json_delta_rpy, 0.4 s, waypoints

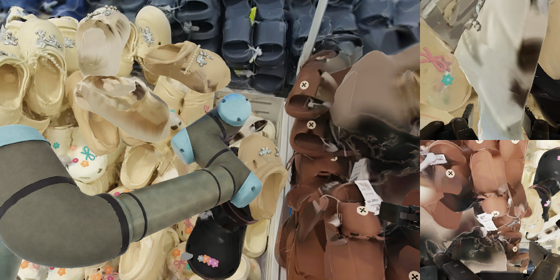R 373 -366 1354, 46 2 -89, 2 100 3, 88. L 658 35 984, 22 20 -95, -56 -78 -29, 63. Camera 94 -72 1952, 51 10 -85, 20 -98 0

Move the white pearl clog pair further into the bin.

{"left": {"position": {"x": -2.2, "y": 0.5, "z": 17.7}, "rotation": {"roll": 0.0, "pitch": 0.1, "yaw": 0.0}, "grip": 0.27}}
